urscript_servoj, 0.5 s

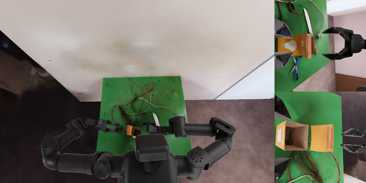R joints -61 -60 87 -148 -60 46 -3, 226 25 170, 7 68 -73, 100 -7 3, 80. L joints 67 94 21 -106 43 -36 -51, 236 207 182, -11 -91 -41, -99 12 0, 30. Camera 49 49 1361, 39 2 -92, 1 -100 -1
servoj([-1.0664, -1.0466, 1.5121, -2.5878, -1.0518, 0.8073, -0.0563]) # right
rq_move(66) # right
servoj([1.1623, 1.6371, 0.3649, -1.8492, 0.7515, -0.6237, -0.8853]) # left
rq_move(184) # left

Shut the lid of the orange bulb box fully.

servoj([-0.8011, -1.2529, 1.6778, -2.3790, -0.6095, 0.1812, 0.1273]) # right
rq_move(33) # right
rq_move(185) # left
